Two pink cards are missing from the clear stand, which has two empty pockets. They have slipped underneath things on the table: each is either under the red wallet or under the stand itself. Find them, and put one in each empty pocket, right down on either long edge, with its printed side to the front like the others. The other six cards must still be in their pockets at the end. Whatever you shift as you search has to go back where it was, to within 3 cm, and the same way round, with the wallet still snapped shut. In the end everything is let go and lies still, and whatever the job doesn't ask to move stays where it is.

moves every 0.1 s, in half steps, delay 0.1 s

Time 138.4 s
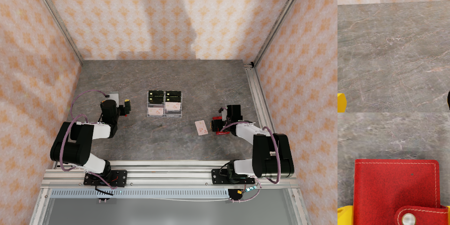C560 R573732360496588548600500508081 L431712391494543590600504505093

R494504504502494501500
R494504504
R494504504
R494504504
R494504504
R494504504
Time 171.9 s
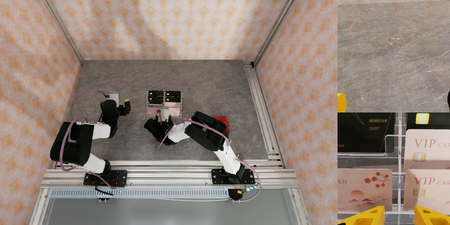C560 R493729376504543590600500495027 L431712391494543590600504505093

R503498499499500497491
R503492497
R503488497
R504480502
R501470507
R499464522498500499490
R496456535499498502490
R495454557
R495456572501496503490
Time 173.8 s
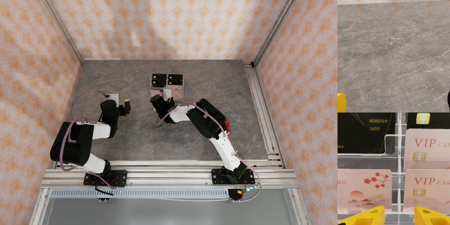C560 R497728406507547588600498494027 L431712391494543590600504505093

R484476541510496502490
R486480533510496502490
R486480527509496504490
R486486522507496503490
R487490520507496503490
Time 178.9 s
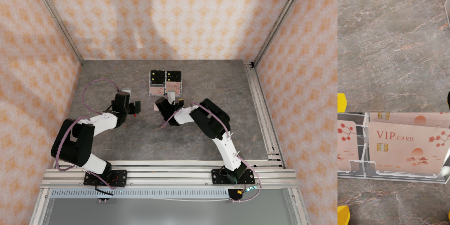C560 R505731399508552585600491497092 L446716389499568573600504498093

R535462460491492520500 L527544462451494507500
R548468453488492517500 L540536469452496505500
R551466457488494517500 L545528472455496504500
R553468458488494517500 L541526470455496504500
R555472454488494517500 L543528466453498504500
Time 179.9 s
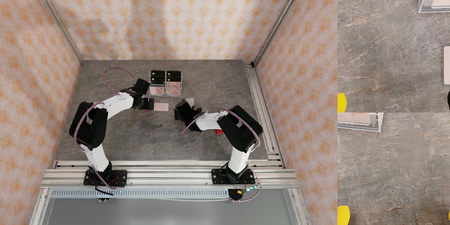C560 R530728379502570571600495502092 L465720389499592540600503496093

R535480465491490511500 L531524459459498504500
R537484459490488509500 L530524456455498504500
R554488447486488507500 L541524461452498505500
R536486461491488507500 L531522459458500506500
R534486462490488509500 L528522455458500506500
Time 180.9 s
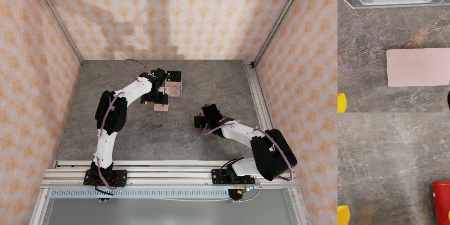C560 R552725363498583556600499504092 L482723390501599513600500494093

R550490445486484507500 L526524470466500507500
R555484450488486508500 L527530473469500506500
R546488454489484506500 L520532469473500506500
R536492457491482507500 L512532468475498507500
R515498470495482507500 L502526466477498508500
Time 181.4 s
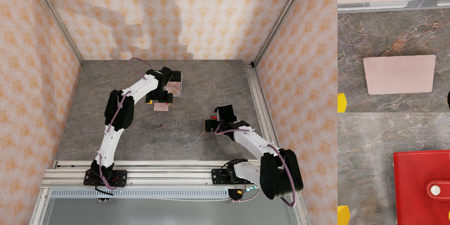C560 R565722355498587549600500504092 L489725393502600507600499493093

R510496478498482506500 L500526470480498506500
R508494486502484505500 L496526468482498507500
R510490491505486504500 L496528470482498507500
R510486498507488503500 L495528472484500506500
R501490498507488505500 L497526472484500506500
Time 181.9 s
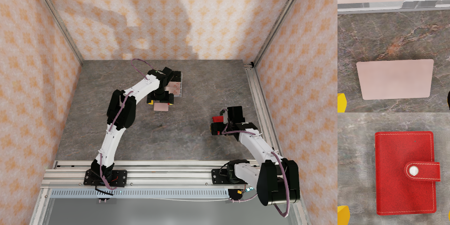C560 R572722351497589545600500506092 L490727393502600506600499493093

R501490503507490503500 L495526472484500506500
R501486507509492504500 L495528472484500506500
R502484510512492503500 L496530470484500506500
R500484511514492504500 L495530472484500506500
R495484515514492504500 L494532469484500506500
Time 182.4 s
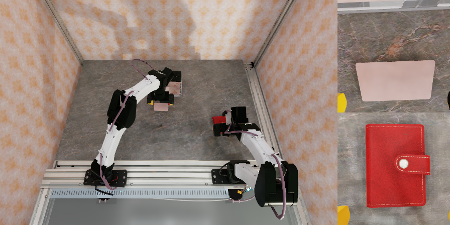C560 R575722349498590544600499507092 L490728393502600505600499493093

R493486517514492504500 L494532469484500506500
R491488516513492506500 L494532469484500506500
R489488515513494506500 L493532466484500506500
R488488517513494506500 L493532466483500508500
R488488517513494506500 L493530471484500506500
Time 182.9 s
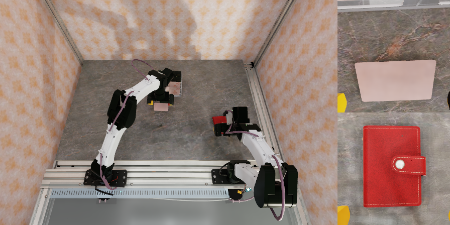C560 R575721349498590544600498508092 L490729392501600504600499493093

R488488517513494506500 L494520478487498505500
R489488515511494505500 L493506482492498503500
R492490514509496504500 L492496488
R494492513508498501500 L494492493
R499496508 L497490497
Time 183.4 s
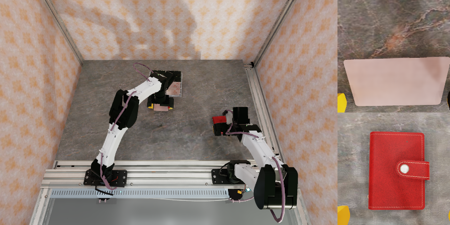C560 R574720350495588548599500510092 L489733389499600498600501494093

R500498504 L498488499
L499488502
L501488503
L501488503
L501490503
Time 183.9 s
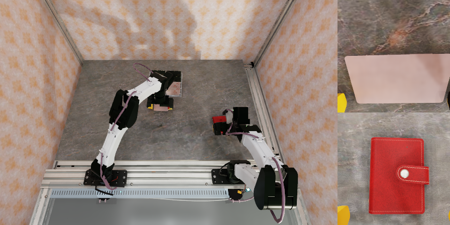C560 R574720351495587549599500510092 L489733389498600498600502494093

L501490503
L501490503
L501490503
R502500505 L503492503
R502500512503500499500 L505496504
R501506522504500500500 L506504502
R500510530 L504512500
R498520534503502499500 L504516500
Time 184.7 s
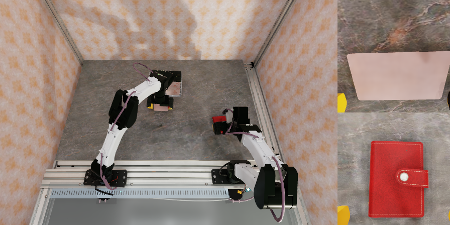C560 R574720353495586550599500510092 L489732388498600498600501494093

R498522536 L504518500
R498524534 L508516508505502498500
R497526532 L510514511506502496500
R497526527 L510516511506502496500
R497526523 L509516510
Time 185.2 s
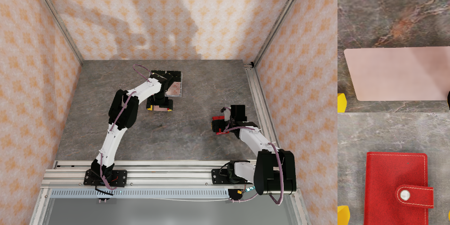C560 R574724358495586550599500511092 L488734387498600496600502494093

R498524521 L509516510
R498524519 L509516510
R500520515500504500500 L509516510
R500520511 L509516510
R499520508497504501500 L508516508
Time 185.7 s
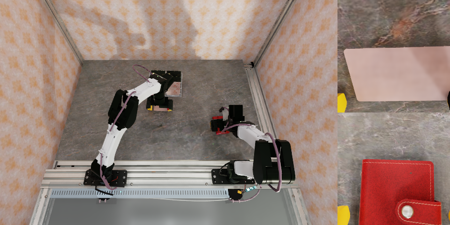C560 R573729361494586551599500511092 L488734387498600497600502494093

R499520506497504501500 L506514507
R499520502495504502500 L503514503
R499518497495506502500 L502514501
R499514497496506500500 L498512499
R500512496496506500500 L498512499
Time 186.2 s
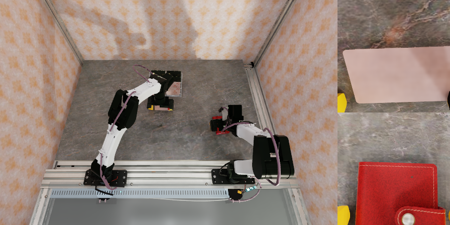C560 R573731361494586550599500511092 L490734388500600499600500494093

R499512497496504500500 L497512497
R502512496496504500500 L497512497
R500512496496504500500 L497512497
R500510496496504500500 L497512497
R501508498 L497512497
R501506498 L496512498
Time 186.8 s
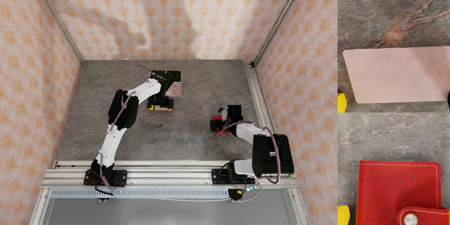C560 R573732361494587549599501511092 L490734388500600499600499494093

L497512497
L497512497
L497512497
L496512498
L497512497
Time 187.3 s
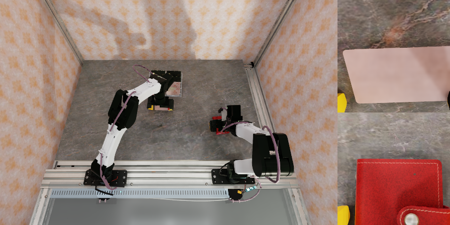C560 R573732361495587549600501509092 L490734388500600499600499494093

L497512497
R500498500500500500495 L495508496496500505500
R500498500500500500495 L494504493496500505500
R500498500500500500493 L492494492493500506500
R500498500500500500493 L494482493494500504500
R500498500500500500493 L498480499496500505500
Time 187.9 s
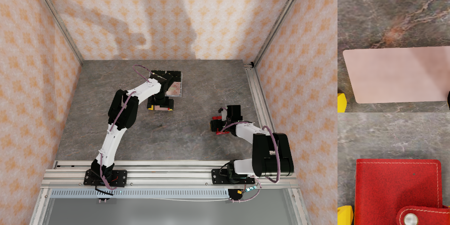C560 R573732361495587549600500509084 L490734388501600499600499494093

R499498502500500500493 L501476503496500505500
R500498500500500500493 L501476503
R500498500500500500495 L498482504496500505500
R500498500500500500506 L495488502496500505500
L496494505496500505500
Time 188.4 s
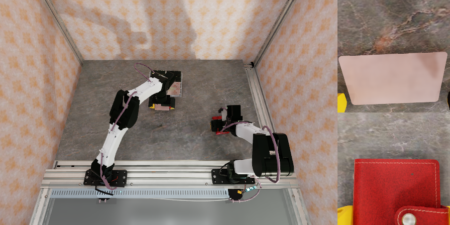C560 R573732361496587549600500509081 L492733390501600500600499493093

L495494502496500505500
L495492502
L492490499
L492490499
L493490497
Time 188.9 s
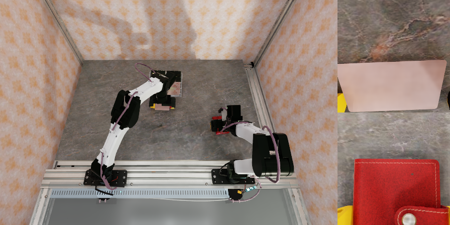C560 R573732361496587549600500509081 L492734391501600500600499493093

L493490497
L493490497
L493490497
L491490496
L491492496
L491494496
L494498499
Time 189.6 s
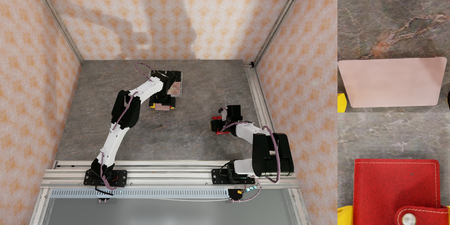C560 R573732361496587549600500509081 L492733390500600498600500493093

L495498502
L497498503
L498500504
hold
hold
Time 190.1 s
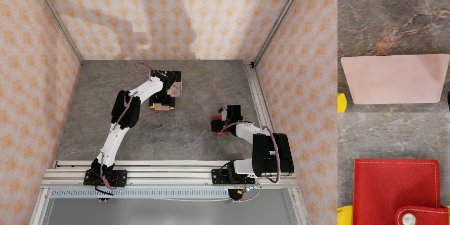C560 R573732361496587548600500509081 L492733390499600498600501493093

hold
L501502503
L503506503
L503508503
L503510503
L503510503
L503508503
L503510503
L503510503
L503510503
L502510505
L502508505
L501510503
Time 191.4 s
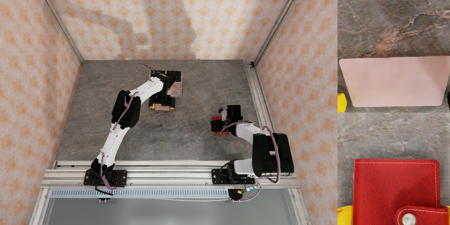C560 R573732361496587548600500509081 L492734390499600498600501493093

L502508501
L500508500
L498506499
L498506499
L499506497
L499506497
L499504497
L497506497
L499506497
L499506497
L497506497
L497506497497500501495
L497506497498500499495
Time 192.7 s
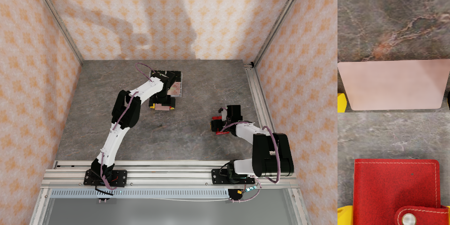C560 R573732361496587548600500509081 L492734391499600498600500493092

L497506497499500502493
L499506497499500502493
L498506495497500501493
L497506497497500501493
L497506497497500501495
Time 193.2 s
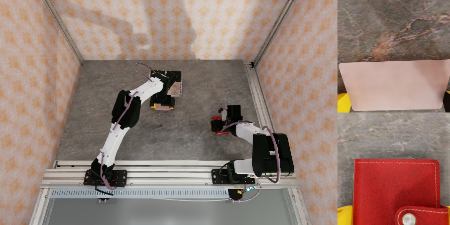C560 R573732361496587548600500509081 L492734391500600499600500492084

L498506495497500501495
L499506497497500501506
L499506497
L499506497
L499506497
L499506497
L499506497
L499506497
R499498502 L498502495
R499496502502500501500 L496500494
R500490504504500500500 L498492495
R500484504506500501500 L498484495
R498480506509500500500 L500472500504502502500
